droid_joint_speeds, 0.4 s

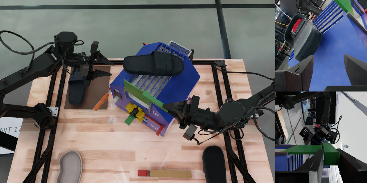R joints 29 66 57 9 45 -90, -56 -89 390, 29 96 0, 1 0 100, 16. L joints 42 67 58 -12 47 68, 132 115 324, -13 -96 -25, -58 28 -76, 39. Camera -299 -2 1020, 43 1 -90, 1 -100 -1

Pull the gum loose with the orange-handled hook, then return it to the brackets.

[0.00, 0.00, 0.00, 0.00, 0.00, 0.00, 0.94, -0.14, -0.20, -0.24, -0.05, -0.29, -0.93, 0.49]
